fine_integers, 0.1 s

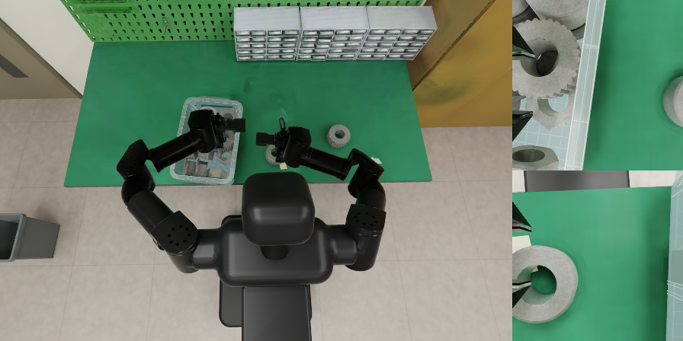R 426 -71 89, 1 16 -99, 99 -10 -1, 48. L 483 187 146, 6 -9 -99, -100 0 -6, 52. Camera -34 40 1261, 32 0 -95, -3 -100 -1
42556,-7128,8943,-22423,-20258,-1781,4843,48325,18706,14598,22023,-22067,1724,5235

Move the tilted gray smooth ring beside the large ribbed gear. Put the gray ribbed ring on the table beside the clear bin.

42658,-6911,7076,-22561,-20217,-1735,4916,48471,18596,12627,22096,-22148,1738,5256
